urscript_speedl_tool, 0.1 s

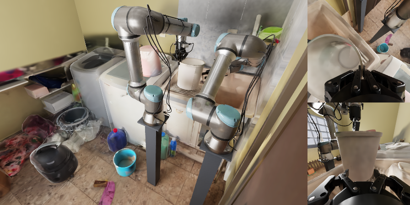R 433 522 1189, -96 29 2, 3 4 100, 88. L 213 399 1170, 3 100 -2, -97 2 -25, 7. Camera 1442, 0 56 83, 100 0 0

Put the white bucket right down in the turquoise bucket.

speedl(in_tool([0.000, 0.000, 0.000, 0.00, 0.00, 0.00]), a=5) # right
rq_move(0) # right
speedl(in_tool([-0.075, 0.286, -0.148, 0.11, 0.01, 0.22]), a=5) # left
rq_move(255) # left
